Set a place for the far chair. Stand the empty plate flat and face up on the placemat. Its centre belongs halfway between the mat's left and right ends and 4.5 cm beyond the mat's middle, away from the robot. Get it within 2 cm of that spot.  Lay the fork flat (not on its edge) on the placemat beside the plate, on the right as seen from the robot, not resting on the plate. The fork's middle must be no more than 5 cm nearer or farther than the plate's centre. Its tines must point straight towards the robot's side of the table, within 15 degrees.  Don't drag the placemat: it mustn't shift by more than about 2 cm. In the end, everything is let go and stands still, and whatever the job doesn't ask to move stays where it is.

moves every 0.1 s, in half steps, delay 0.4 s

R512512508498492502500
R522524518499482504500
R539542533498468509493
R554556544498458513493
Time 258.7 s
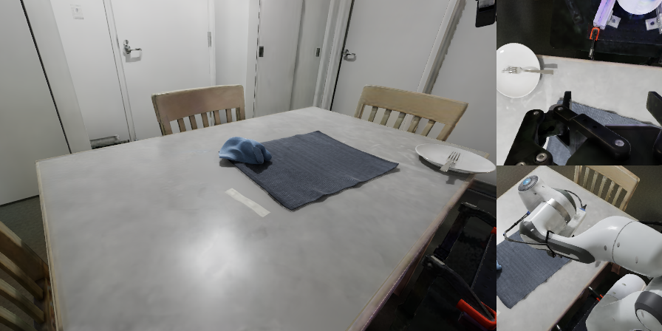C528 R599493365528595490431513429088e647407275

R544546534498466511494
R546548534498464513500
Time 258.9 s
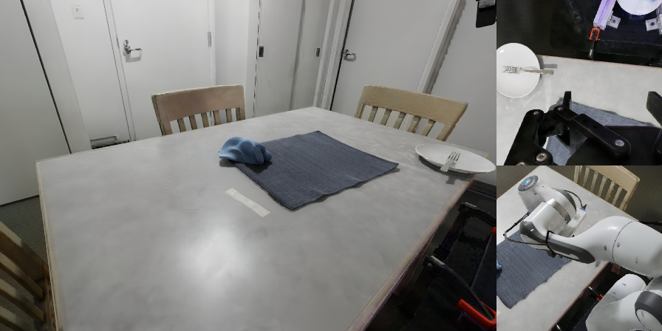C528 R600493365528595490432512428088e648407275

R546550536499460515495
R539540531500466512495
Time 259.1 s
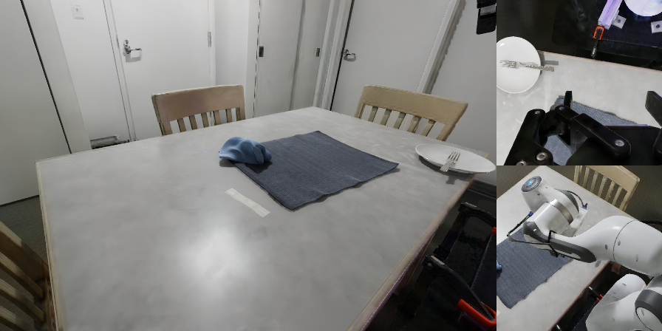C528 R602496367527596491438511423083e648407275

R545544532500462512491
R548548537501458514500
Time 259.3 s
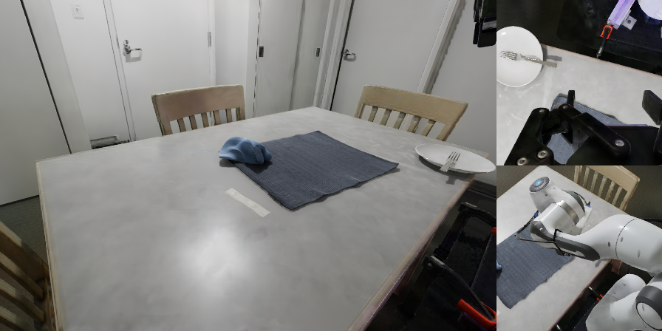C528 R606500370525596492444508417081e649407276

R541540531500464512495
R546546534500462512495
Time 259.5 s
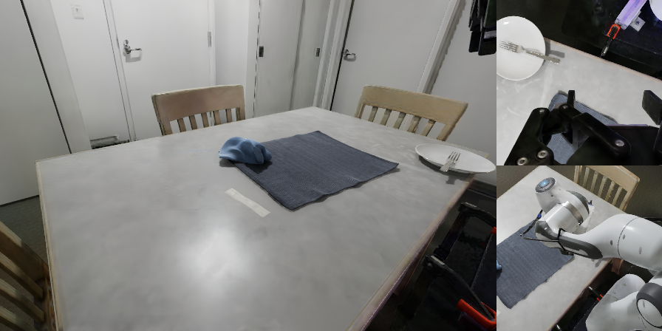C528 R609504373523597493452505413078e650407277

R549550539500458512495
R540542535500466510495
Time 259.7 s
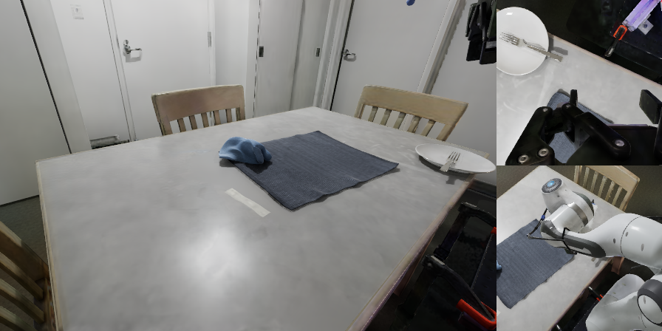C528 R612507375521598494459503409073e651408277

R544548538498464511495
R549552543498458513495
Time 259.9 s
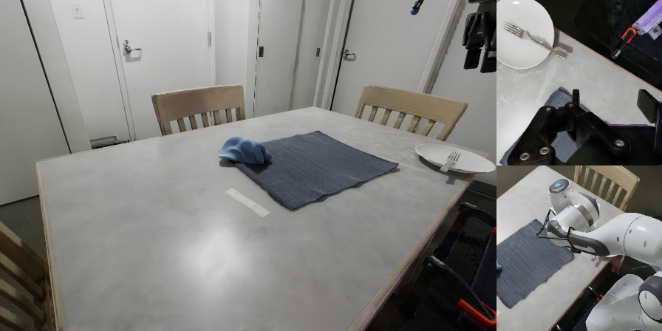C528 R615511377519598495468502405071e652408278

R540544537500464510500
R545550540500462510495
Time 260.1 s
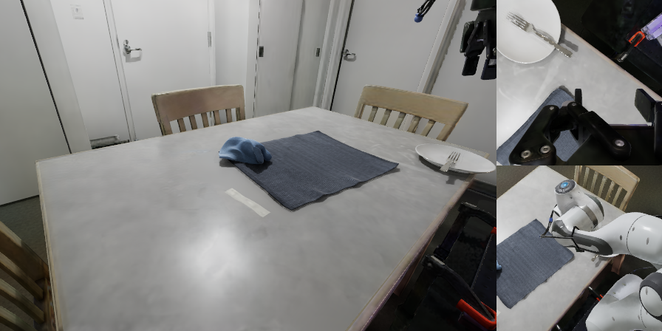C528 R618514379516599497477500403066e653408278

R547554541498458511495
R538544535500464508500
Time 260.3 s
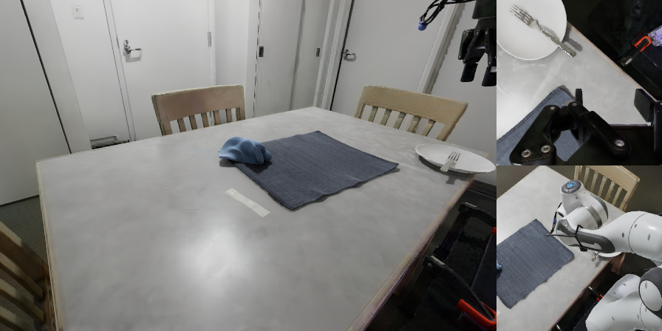C528 R621517381513599497485499401063e654408280

R543550540498462509500
R546552546500458510500
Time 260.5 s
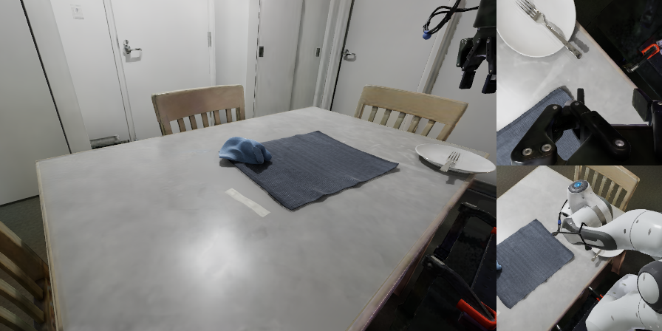C528 R625521384511599497494498400061e654407282

R539542543500466508500
R546544548500464508491
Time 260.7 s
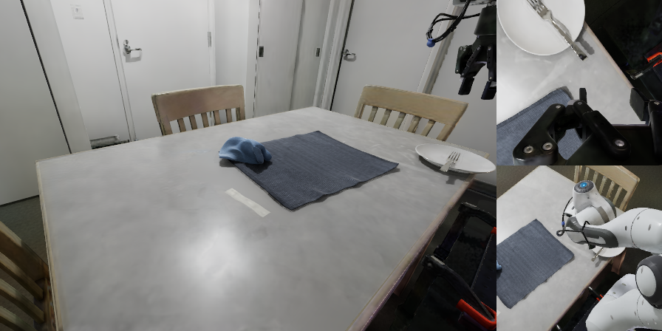C528 R628524386508600498504497400056e654407285

R550548553498458511491
R538538547498466509493
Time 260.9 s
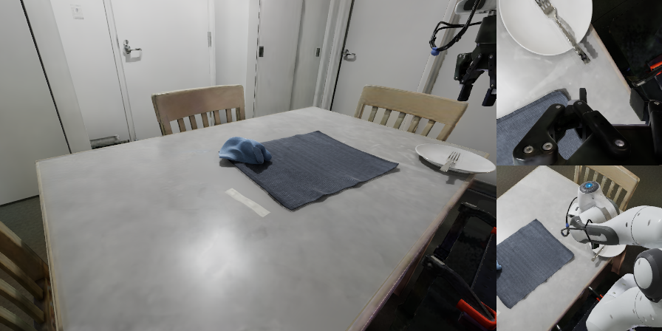C528 R631528388505600498512497401056e653406288

R545544552498464509495
R548546554498462509495
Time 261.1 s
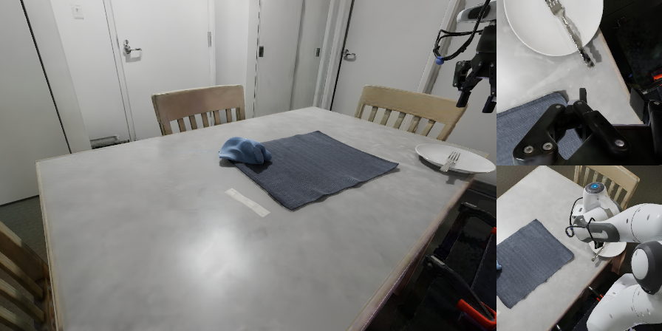C528 R634532390503600498522497402055e653406291

R540538549499466506495
R546536548501468504500
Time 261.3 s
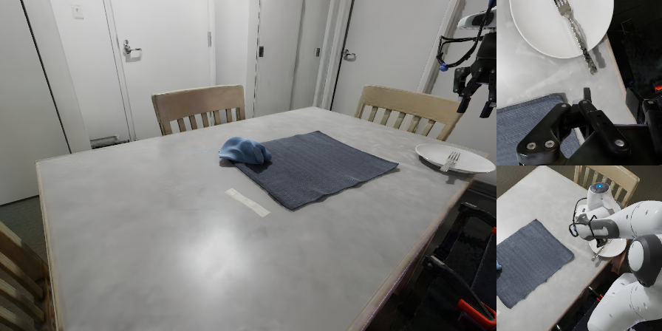C528 R637535392500600497531497405047e652405296

R542532547500470502500
R539530543500472502500
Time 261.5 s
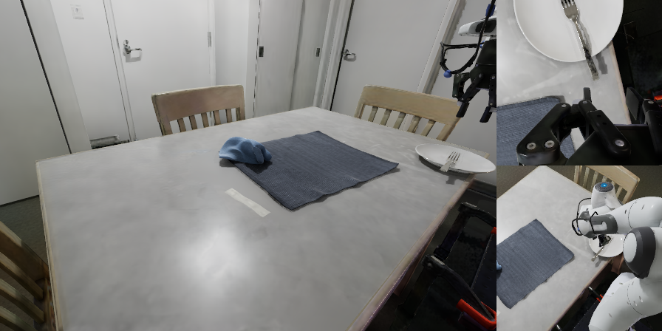C528 R640539394497600496539497408045e651405301

R541524541502476500500
R538516537503480493500
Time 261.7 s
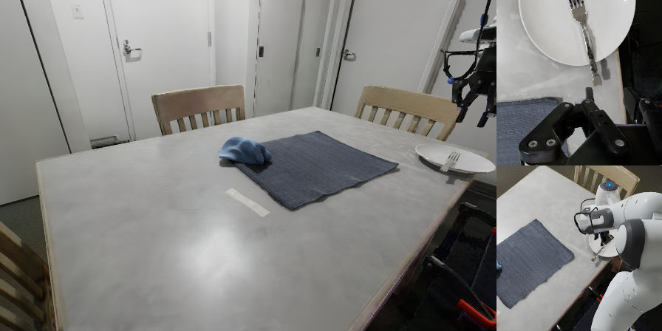C528 R642542397494600495547498412042e647405306

R537514533502482491493e398516559
R530512527501484494493
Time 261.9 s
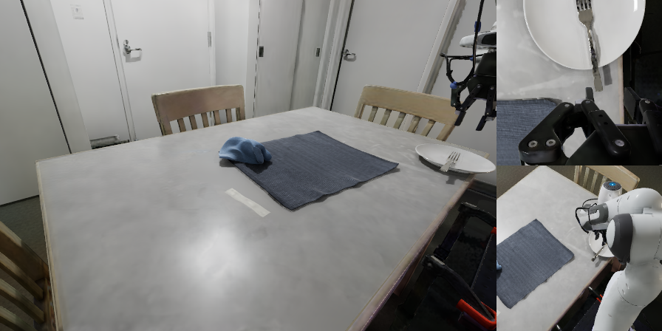C528 R644545398491599494553500415042e642404312

R523512524500486498495
R520510520498488500500
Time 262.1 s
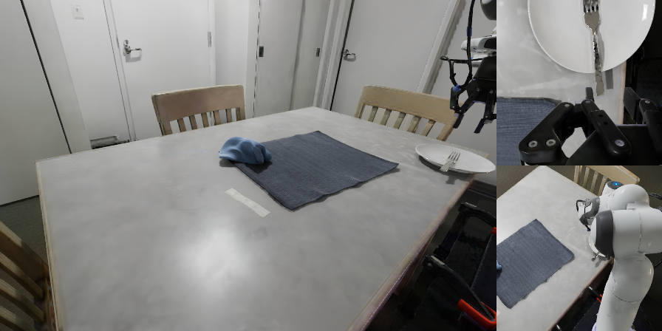C528 R646547400489599493557501418042e634405317

R518508519498490502500e492512530
R514508518499490504500e504510528
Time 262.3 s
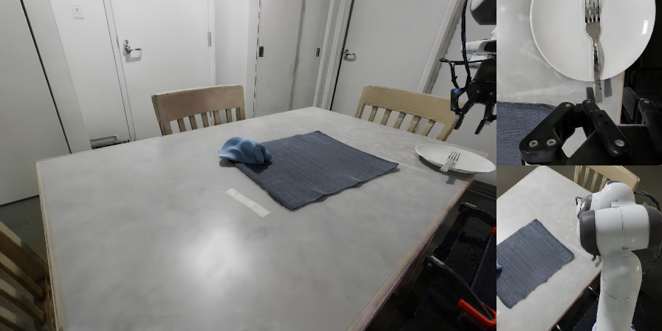C528 R648548402491599493560500420037e627405321

R509502514499492506500
R507498513499494506500
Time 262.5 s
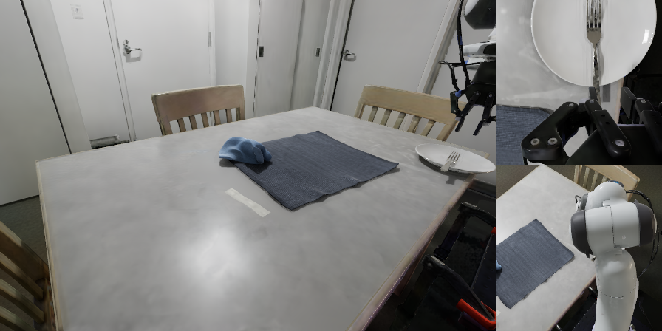C528 R650549403493600493563499422035e623407324

R500494512
R496494509
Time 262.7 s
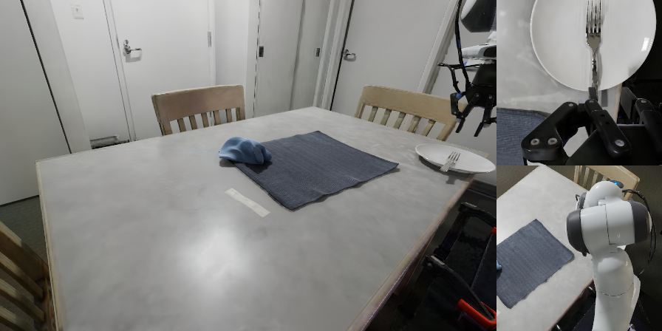C528 R651551404493600493565499424035e621408326

R494494509
R495494507
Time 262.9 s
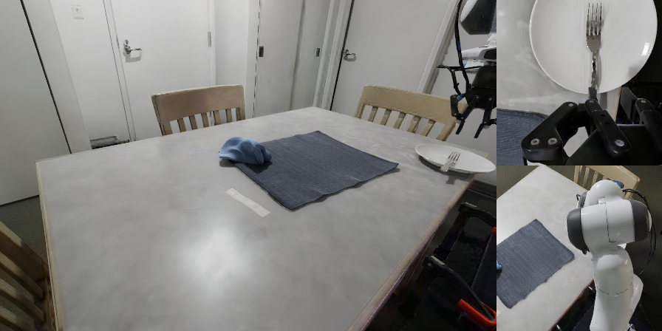C528 R652551404493599492566499425035e622408327

R497494507
R499496504
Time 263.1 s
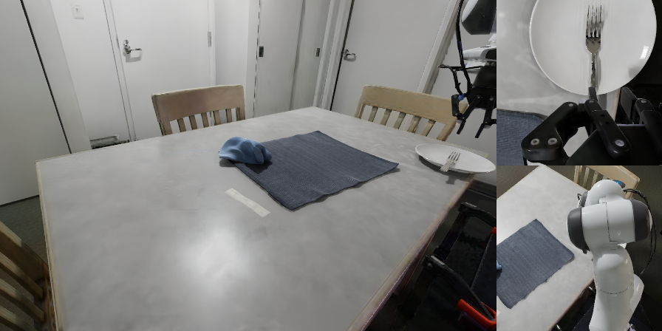C528 R652551404493599492567499426035e622408328

hold
hold
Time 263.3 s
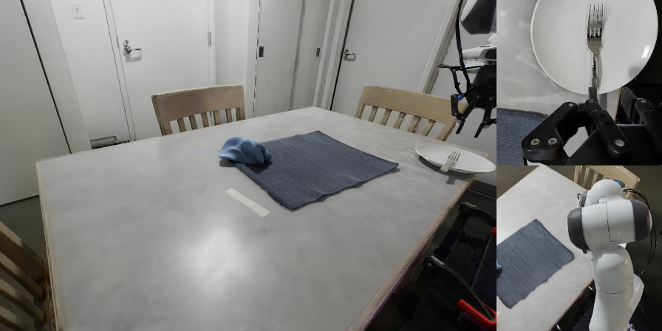C528 R652551405492599492567499426035e622408328

hold
hold
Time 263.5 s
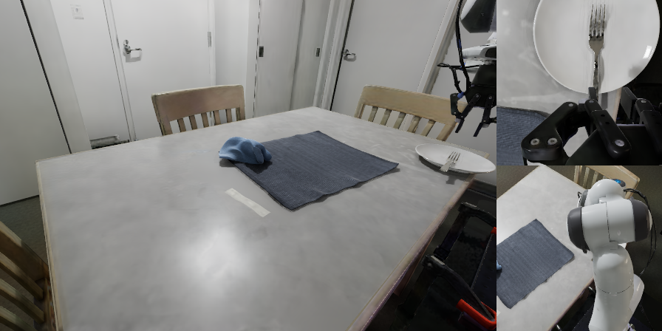C528 R652551405491599492567500426035e622408328

R498524498
R496546499
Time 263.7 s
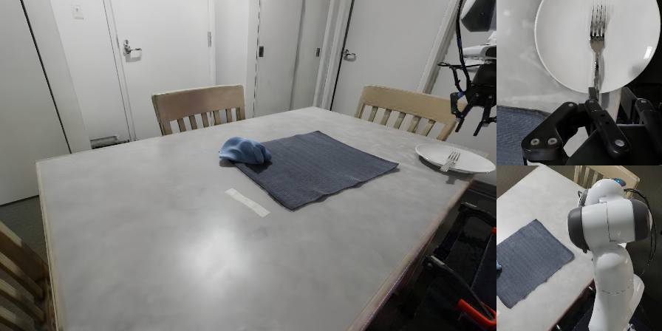C528 R652550405491599492567500426035e622408328

R495572497
R502582498
R504576499503498495500
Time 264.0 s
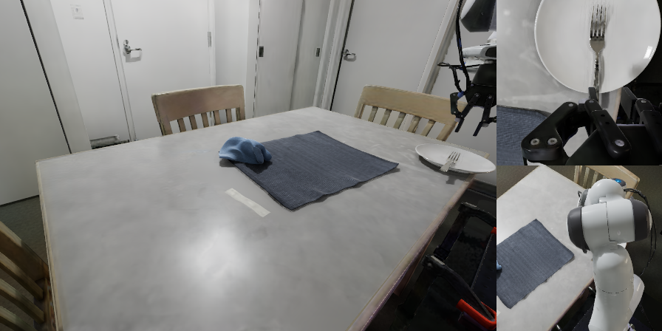C528 R651551405491599492567500426035e622408328

R504566501503496495500
R505554503505496497500
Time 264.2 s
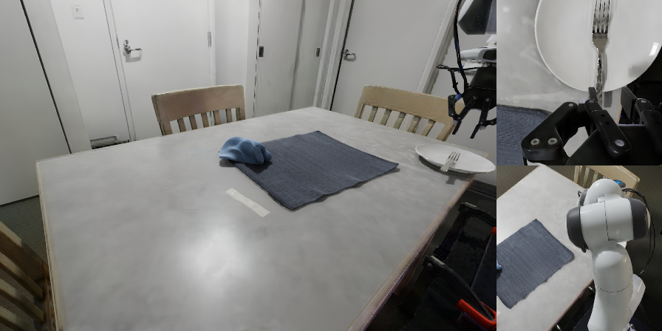C528 R650554405489599491566501425035e622409330

R503542505505496497500
R505530505505496497500
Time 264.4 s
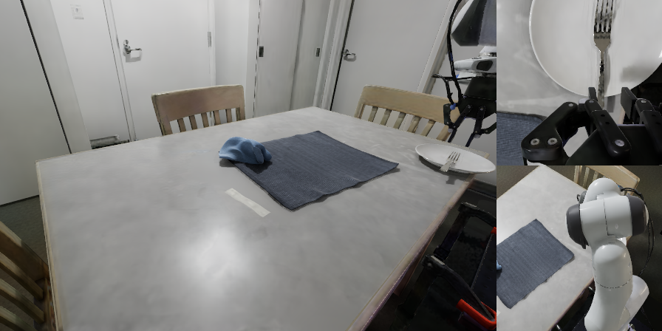C528 R649560404489599490566500425035e623411334

R506524507505496497500
R506520507505496497500
